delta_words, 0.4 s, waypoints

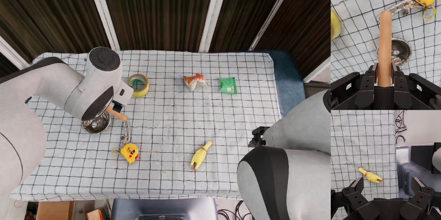R 244 560 98, 1 100 -4, -6 -4 -100, 85. L -239 673 337, -31 94 12, -35 1 -94, 23. Camera 870, 0 91 42, 100 0 0

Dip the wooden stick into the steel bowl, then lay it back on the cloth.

R right 0 L right 100 down 68 away 29 tipnear 11 tipright 29 close 23
